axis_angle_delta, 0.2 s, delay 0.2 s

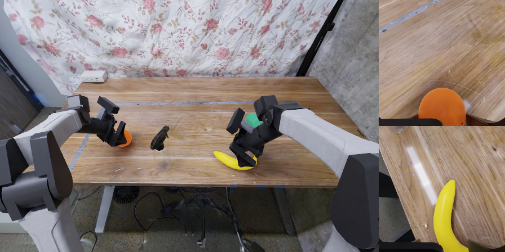R 384 -170 77, 20 44 -88, 90 -44 -2, 73. L 500 323 51, 54 -46 -71, -65 -76 0, 70. Camera 19 23 632, 68 1 -73, 0 -100 -1

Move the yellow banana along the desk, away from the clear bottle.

right position: 0.4 1.5 -3.9; rotation: -0.39 0.84 -0.38 1.2
left position: -0.2 0.1 0.6; rotation: 0.02 0.67 0.74 0.7; gripper: 4.4
